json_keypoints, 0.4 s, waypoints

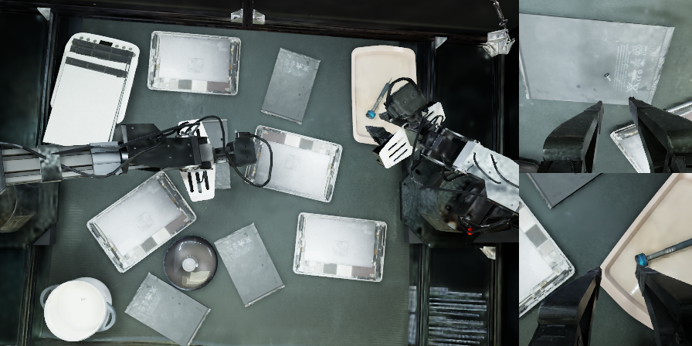R 163 -297 93, 44 37 -82, 64 -77 0, 31. L 75 79 48, -1 2 -100, -98 -18 0, 24. Camera 6 -12 840, 7 -6 -100, 0 -100 6
{"right": {"points": [110.1, -341.2, 191.2, 146.5, -277.7, 92.7, 178.9, -316.9, 92.6]}, "left": {"points": [75.7, 76.4, 167.5, 53.3, 74.7, 47.6, 96.1, 82.7, 47.4]}}

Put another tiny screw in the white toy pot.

{"right": {"points": [109.0, -341.7, 190.3, 145.5, -278.6, 91.8, 177.7, -317.0, 91.8]}, "left": {"points": [80.4, 68.6, 165.1, 58.1, 65.2, 45.2, 101.1, 73.5, 45.0]}}
